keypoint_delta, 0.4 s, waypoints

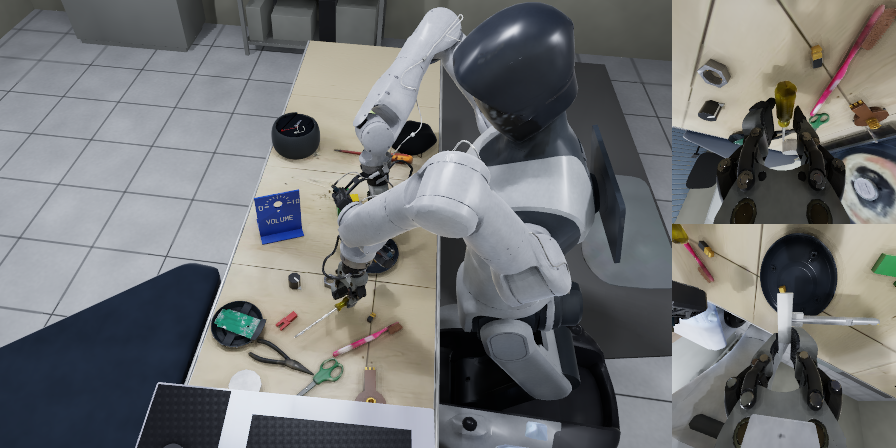R 126 992 870, 12 95 -30, -21 32 92, 17. L 36 1048 651, -11 99 -12, 60 -3 -80, 22. Camera 1122, 1 76 65, 100 -1 0

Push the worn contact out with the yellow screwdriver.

R500500500496504515503494484 L495530506470497506494495470
